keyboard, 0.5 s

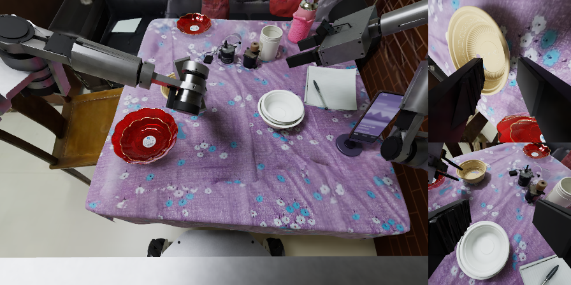R 230 380 482, -64 66 38, 53 2 85, 72. L -94 526 456, -19 84 51, 30 55 -78, 37. Base. Head 0 62. Camera 602, 0 88 47, 100 1 0

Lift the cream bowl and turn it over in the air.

R> x1 L> a4 f26 w12 x1
